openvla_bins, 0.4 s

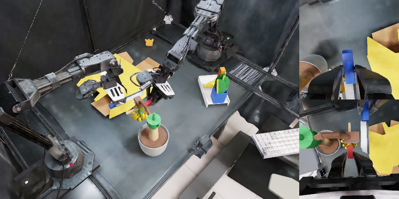R 4 7 953, -41 73 55, -48 -68 55, 17. L -128 12 918, -1 63 77, -42 -70 57, 18. Camera 918, 0 -63 -78

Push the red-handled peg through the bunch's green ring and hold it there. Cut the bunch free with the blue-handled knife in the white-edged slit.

127 128 128 128 128 128 0 128 128 128 128 128 128 0
